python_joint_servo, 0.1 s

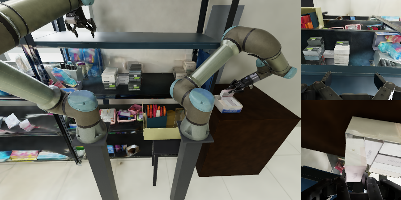R joints 23 -39 68 -75 -66 -174, 446 -707 123, 13 75 -65, -97 -3 -23, 34. L joints 72 -128 112 -103 -83 -16, 366 334 541, 47 -1 -88, 0 100 -1, 88. Camera -565 3 697, 84 -5 -54, -5 -100 2
right.servo_j([0.399, -0.678, 1.186, -1.307, -1.150, -3.040])
right.gripper.move(0.034)
left.servo_j([1.261, -2.228, 1.960, -1.791, -1.443, -0.275])
left.gripper.move(0.088)

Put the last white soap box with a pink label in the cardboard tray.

right.servo_j([0.395, -0.680, 1.192, -1.308, -1.157, -3.041])
right.gripper.move(0.000)
